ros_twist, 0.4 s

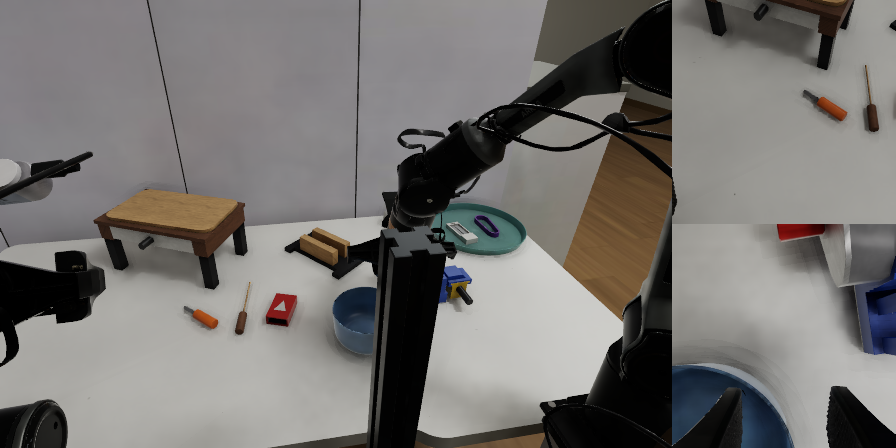R 278 -122 93, 38 -3 -92, -10 -99 -1, 35. L 110 290 264, 84 -8 -54, -5 -100 6, 100. Camera -224 70 498, 85 -16 -50, -18 -98 0

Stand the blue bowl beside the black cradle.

right_twist: {linear: {x: -0.055, y: 0.001, z: 0.014}, angular: {x: 0.00, y: -0.01, z: 0.15}}
right_gripper: {position: 0.036}
left_twist: {linear: {x: 0.000, y: 0.000, z: 0.000}, angular: {x: 0.00, y: 0.00, z: 0.00}}
left_gripper: {position: 0.100}
